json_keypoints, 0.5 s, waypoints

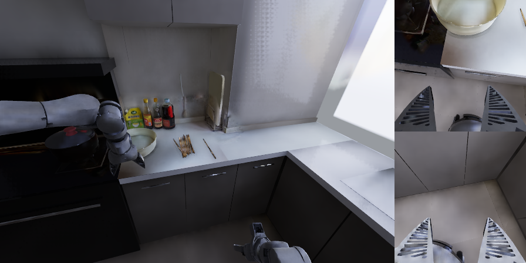R 435 -224 -217, 48 1 -87, 2 -100 0, 118. L 599 332 124, 31 13 -94, 38 -92 0, 119. Base. Camera 46 24 641, 87 -1 -49, 0 -100 1
{"right": {"points": [377.3, -224.9, -111.7, 434.0, -154.9, -216.9, 436.7, -293.2, -216.5]}, "left": {"points": [561.5, 316.3, 236.5, 625.4, 267.9, 123.4, 572.7, 396.3, 123.8]}, "base": [0.0, 0.0, 0.000]}

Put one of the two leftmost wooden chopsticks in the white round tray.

{"right": {"points": [377.1, -224.9, -111.7, 434.0, -154.9, -216.9, 436.7, -293.2, -216.5]}, "left": {"points": [561.5, 316.3, 236.5, 625.5, 268.0, 123.4, 572.7, 396.3, 123.8]}, "base": [24.3, 0.8, -0.041]}
